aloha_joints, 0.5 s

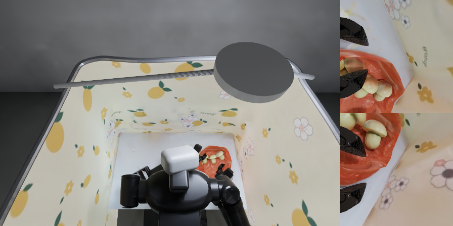R joints 51 -20 4 -124 -41 -9 -51, 229 -408 49, 59 -58 -57, -74 -67 -9, 59. L joints -20 7 -60 -106 47 50 40, 349 -214 93, 54 -54 -64, -66 -75 8, 53. Camera -134 38 1452, 53 0 -85, -2 -100 -1
[-0.341, 0.114, -1.052, -1.849, 0.826, 0.875, 0.701, 0.58, 0.893, -0.342, 0.072, -2.166, -0.719, -0.164, -0.887, 0.63]

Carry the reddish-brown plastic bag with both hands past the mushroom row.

[-0.393, 0.128, -1.114, -1.784, 0.870, 0.794, 0.710, 0.40, 0.861, -0.368, 0.100, -2.113, -0.745, -0.210, -0.889, 0.40]
